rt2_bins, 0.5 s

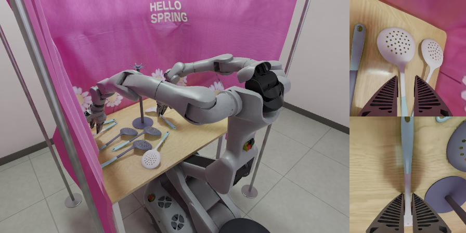R 663 -47 35, 32 8 -94, -1 100 8, 19. L 741 392 72, 39 9 -92, 88 26 40, 43. Camera -391 696 897, 63 -53 -57, -64 -77 0

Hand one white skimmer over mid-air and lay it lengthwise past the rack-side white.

0 128 128 128 128 128 128 162 131 129 108 128 128 128 162
